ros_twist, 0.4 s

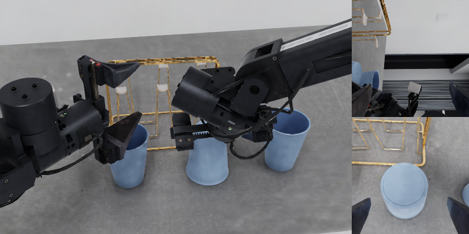R 227 -74 113, 64 -1 -77, 1 -100 2, 87. L 202 64 234, 67 -75 -1, 0 -1 100, 86. Camera -340 74 598, 79 -11 -61, -13 -99 0

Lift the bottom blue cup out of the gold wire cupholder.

right_twist: {linear: {x: 0.027, y: 0.005, z: -0.029}, angular: {x: 0.00, y: 0.00, z: 0.01}}
right_gripper: {position: 0.088}
left_twist: {linear: {x: 0.000, y: 0.000, z: 0.000}, angular: {x: 0.00, y: 0.00, z: 0.00}}
left_gripper: {position: 0.088}
